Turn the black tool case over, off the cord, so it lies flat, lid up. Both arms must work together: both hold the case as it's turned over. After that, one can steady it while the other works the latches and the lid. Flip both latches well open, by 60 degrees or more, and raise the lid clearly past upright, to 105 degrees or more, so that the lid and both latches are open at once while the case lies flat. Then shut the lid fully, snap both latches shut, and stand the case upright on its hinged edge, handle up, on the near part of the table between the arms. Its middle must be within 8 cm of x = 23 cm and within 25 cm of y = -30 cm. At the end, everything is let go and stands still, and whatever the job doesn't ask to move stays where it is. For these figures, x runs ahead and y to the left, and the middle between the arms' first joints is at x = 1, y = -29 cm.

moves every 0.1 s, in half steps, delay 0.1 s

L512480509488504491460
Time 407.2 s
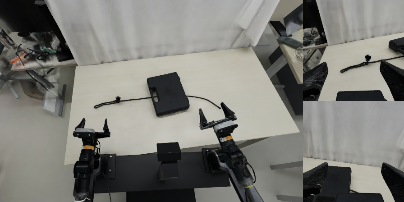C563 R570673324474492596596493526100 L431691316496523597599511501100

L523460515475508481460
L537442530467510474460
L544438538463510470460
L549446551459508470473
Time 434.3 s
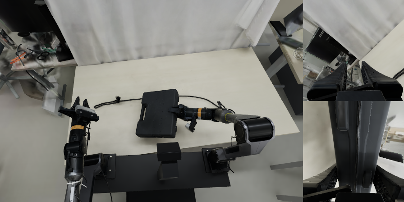C563 R527705329413542524457410503058 L423663330482515597568574501028

R491516484503494512490 L494538504482500509500
R489514487501496514490 L494538504484500509500
R489508489499498512490 L494538506484500509500
R489502489499498514490 L494536506484500509500
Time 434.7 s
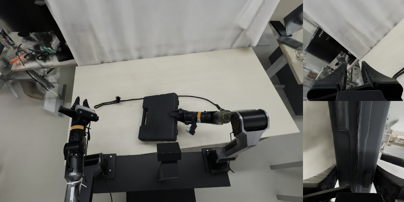C563 R528713328413544523455411500058 L423663330482516597567574500028

R489496487497498514490 L494538504484500509500
R489496487497498512490 L494536504484500509500
R489498487497496510490 L494536506484500507500
R491502486499496510490 L494538506484500507500
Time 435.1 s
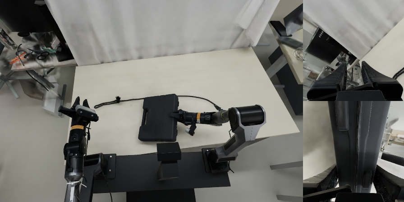C563 R528715328413543523456410502058 L423663330482516597567575500028

R491504486500496508490 L494536504484498507500
R493502486502496506490 L494538504484498507500
R493498486502496504490 L494538506484498507500
R493498486502496504490 L494536506486498507500
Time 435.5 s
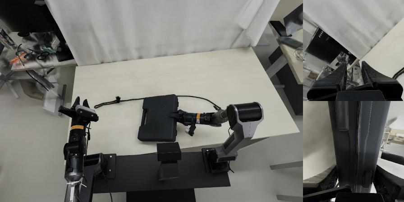C563 R528716328412542524457410502058 L423663330482516597567574500028

R493498486502494504490 L494536506486500507500
R493496486502494504490 L494536504484500507500
R493496488502494504490 L494536506484500507500
R493496486502494504490 L494536506486500507500
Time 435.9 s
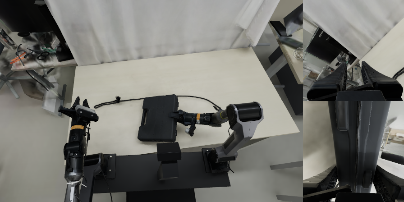C563 R528716328412542524458409503058 L423663330482516597567575500028

R493496486502494504490 L494536506486500507500
R493496486502494504490 L494536506486500507500
R493496486502494504490 L494538504484500507500
R493496488502494504490 L494536506486500507500
R495498488 L494538506486498507500
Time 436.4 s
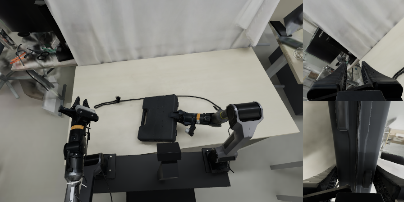C563 R528716328412541524458409502058 L423663330482516597566575500028

R495498488 L494538504486498507500
R495498490 L494538504484498507500
R497498490 L494538506484498505500
R497498490 L494538506484500505500
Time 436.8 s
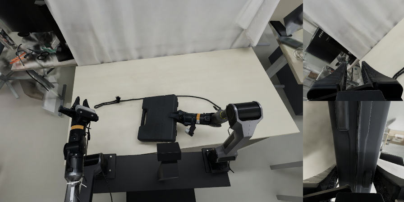C563 R528716328412541523458409501058 L423663330482516597567574500028

R497498490 L494538504484500507500
R497498490 L494538504484500507500
R497498490 L494538504484500507500
R497498490 L494538506484500509500
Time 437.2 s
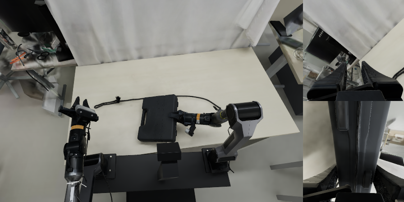C563 R528716328412541523458409501058 L423663330482516597567574500028

R497498490 L494538506484500507500
R497498490 L494538504484500507500
R496496492 L494538504486500507500
R496496494 L494536504486500507500
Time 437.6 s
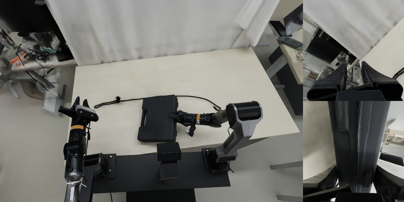C563 R528716327412541523458409501058 L423663330482516597567575500028

R496496496 L494538504484500507500
R496496498 L494538504484498507500
R498496498 L494538504486498507500
R498496498 L494536504486498507500
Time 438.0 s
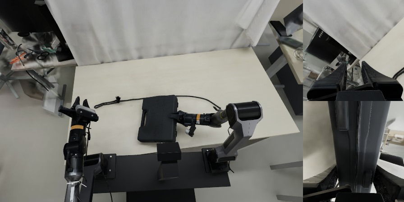C563 R528716327412541523458409501058 L423663330482516597566575500028

R502518496498500498540 L494536506484498505500
R508538494498500494540 L494538506486500505500
R512556493498500492535 L494536504486500507500
R518564495495502490515 L494536504484500507500
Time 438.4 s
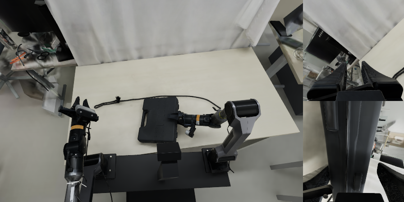C563 R528719326412542521457410499090 L423663330482516597567574500028

R526558497495504490500 L494536504484500509500
R532552498494504492500 L494538504484500509500
R540536500496504494500 L494536506486500507500
R542520500496504496500 L494536506486500507500
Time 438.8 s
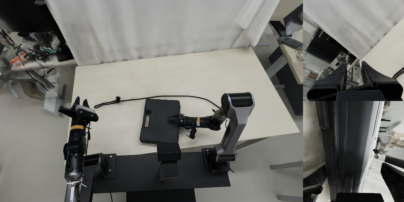C563 R532728326414546522453412499099 L423663330482516597567575500028

R538510496 L494536504486500507500
R526508493 L494536504486500507500
R522508491494498498500 L494536506486498507500
R520508491494498498500 L494536506486498507500
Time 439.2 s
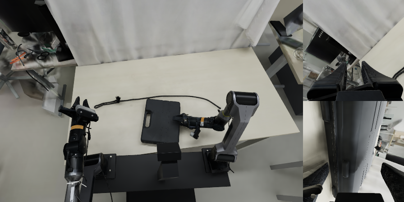C563 R537729327414545524453412499099 L423663330482516597566575500028

R522510493494500498500 L494536504486498505500
R522512495494500496500 L494536504486498505500
R522512495494500496500 L494536506486500507500
R522512495492500496500 L494536506486500507500
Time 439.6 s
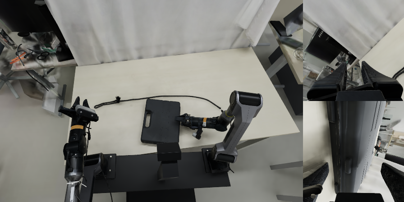C563 R540728326414544523454411499099 L423663330482516597567574500028

R518514497492500496500 L494536504486500507500
R512514497492500496500 L494536504486500507500
R508516496492500496500 L494536506486500507500
R506516496492502494500 L494536506486500507500
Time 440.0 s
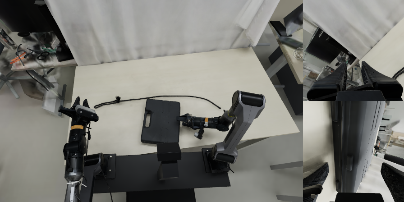C563 R541728326413544523454411498099 L423663330482516597567575500028

R506514496492502494500 L494536504486500507500
R506514496492502494500 L494536504486498507500
R506514498492502494500 L494536504486498507500
R506514496492502494500 L494536506486498507500
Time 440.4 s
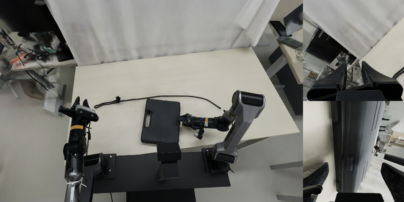C563 R541728326413544523455411498099 L423663330482516597567575500028

R506514496492502494500 L494536506486500507500
R506514496492502494500 L494536504486500507500
R506514496492502494500 L494536504486500507500
R506514496492502494500 L494536506486498507500
R506512498492502496500 L494536506486500507500
R504508498 L494536504486500507500
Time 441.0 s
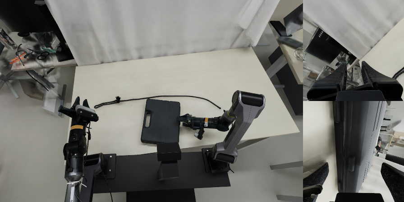C563 R542729326414545522453412500099 L423663330482516597567575500028

R502504500 L494536504486500507500
L494536506486500507500
L494536506486500507500
L494536504486500507500
